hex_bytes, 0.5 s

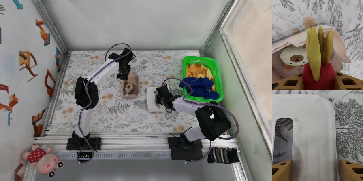R 185 917 457, 0 83 55, 100 -1 2, 53. L -68 830 583, 8 96 27, 27 -28 92, 28. Camera 952, 0 87 49, 100 -1 0

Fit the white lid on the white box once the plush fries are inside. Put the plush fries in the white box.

80080080080080080090C65288FA1179C81E79DFFF
